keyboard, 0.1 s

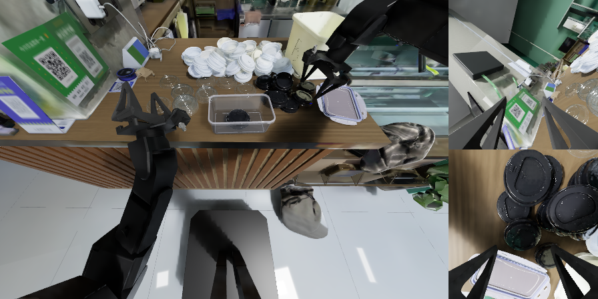R 306 279 417, -18 98 -2, -22 -2 98, 92. L -188 181 252, -23 -46 85, 38 77 52, 60. Base. Camera 338, -1 87 50, 100 1 0

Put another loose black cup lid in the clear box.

R> a2 f1 w1 e1 j1
